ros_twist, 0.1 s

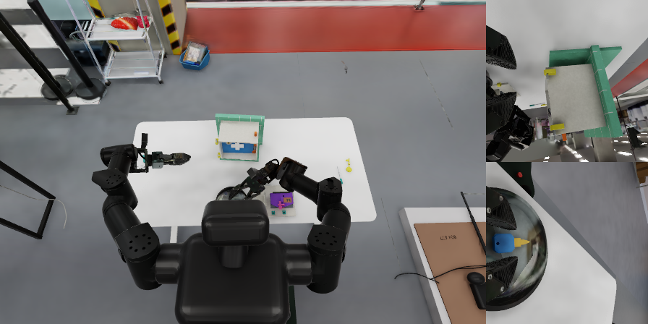R 349 34 25, -44 75 -50, 86 50 0, 36. L 525 241 121, 23 -92 -31, -12 -34 93, 31. Camera -122 -30 1256, 49 1 -87, 1 -100 -1

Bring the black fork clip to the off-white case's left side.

right_twist: {linear: {x: 0.011, y: -0.003, z: 0.157}, angular: {x: 0.00, y: 0.00, z: 0.00}}
right_gripper: {position: 0.036}
left_twist: {linear: {x: -0.003, y: 0.117, z: -0.029}, angular: {x: 0.65, y: -0.20, z: -0.24}}
left_gripper: {position: 0.032}
